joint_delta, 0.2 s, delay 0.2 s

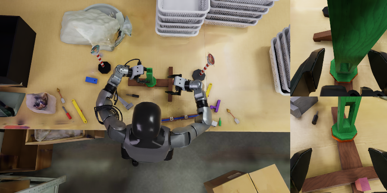R joints -47 -48 27 22 29 -1 72, 305 -87 106, 9 88 -47, 100 -9 2, 81. L joints -63 44 -34 20 -32 19 -68, 331 27 140, 5 -89 -45, -100 -6 0, 60. Camera -48 9 1340, 21 2 -98, 10 -100 0

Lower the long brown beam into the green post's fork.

R500500500500500500500501 L497501502499500499495501
